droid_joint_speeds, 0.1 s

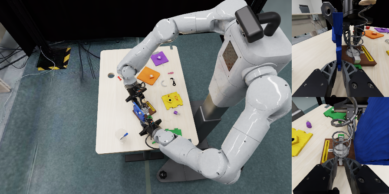R joints -19 -75 -39 -40 48 -31 56, 416 -74 31, -30 49 -82, 85 52 0, 17. L joints 40 -49 18 -77 -57 -18 -2, 414 25 28, 45 -74 -49, -86 -52 -1, 8. Camera 428 470 1071, -4 -50 -86, -100 9 0

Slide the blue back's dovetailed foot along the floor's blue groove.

[0.00, 0.00, 0.00, 0.00, 0.00, 0.00, 0.00, 1.00, -0.01, -0.04, -0.01, 0.03, -0.01, 0.02, 0.00, 1.00]
